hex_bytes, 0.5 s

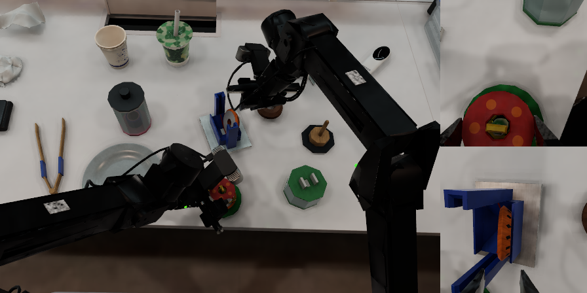R 72 627 431, -41 91 5, 88 38 29, 27. L 11 675 256, 60 73 33, 48 0 -88, 54. Camera 737, 2 88 47, 100 -2 0

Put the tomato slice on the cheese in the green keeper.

8008008007F9801800B3D78A80388680480A803678
